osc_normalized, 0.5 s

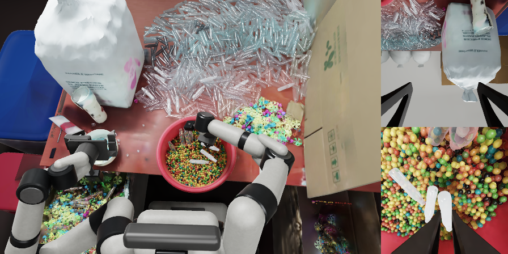R 382 -92 80, -22 -1 -97, 90 -39 -20, 15. L 279 257 447, 80 4 -60, -4 100 2, 89. Camera 5 -41 1182, 38 3 -92, 4 -100 -1

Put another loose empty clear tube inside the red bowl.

[0.004, -0.001, -0.071, 0.004, -0.013, 0.000, 0.82, 0.000, 0.000, 0.000, 0.000, 0.000, 0.000, -0.99]
